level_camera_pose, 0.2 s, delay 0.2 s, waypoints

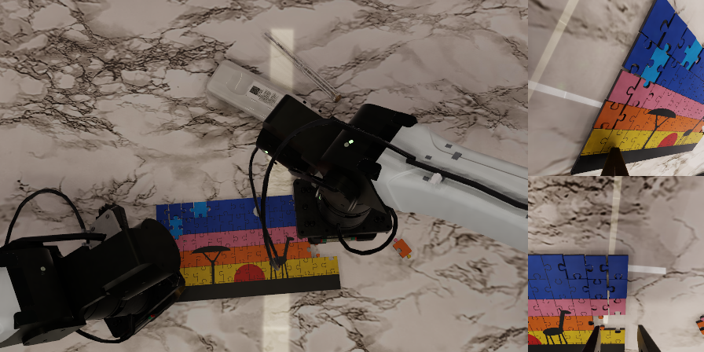R 96 823 214, -2 100 -2, 100 2 8, 29. L -88 843 148, 44 88 19, 72 -47 51, 0. Camera 859, 2 95 32, 100 -2 0
R524706303498600498600502508029 L478711287544588519572453551000

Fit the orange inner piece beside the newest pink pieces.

R523702304496600499600504507028 L476712286542589518573455552000
